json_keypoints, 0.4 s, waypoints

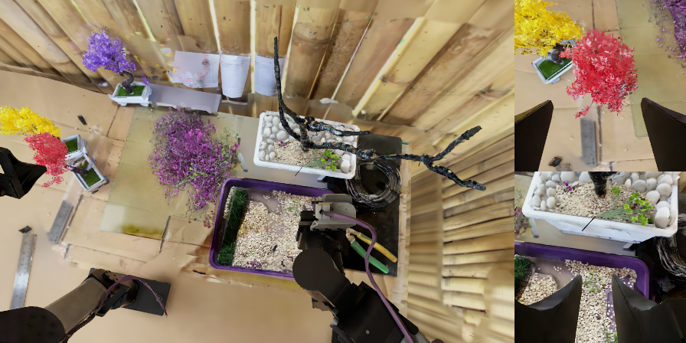R 257 -91 191, 90 17 -39, 19 -98 0, 29. L 234 509 230, 78 -6 -62, -8 -100 -1, 87. Camera 150 1 763, 28 6 -96, 18 -98 -1
{"right": {"points": [148.6, -111.1, 237.5, 252.5, -66.4, 190.4, 261.7, -114.6, 190.6]}, "left": {"points": [140.3, 516.4, 305.2, 229.6, 456.1, 229.9, 238.4, 562.8, 231.0]}}

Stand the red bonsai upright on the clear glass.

{"right": {"points": [148.6, -111.1, 237.4, 252.4, -66.1, 190.4, 261.8, -114.9, 190.5]}, "left": {"points": [195.8, 504.7, 254.7, 287.7, 450.1, 178.2, 287.6, 557.1, 176.7]}}
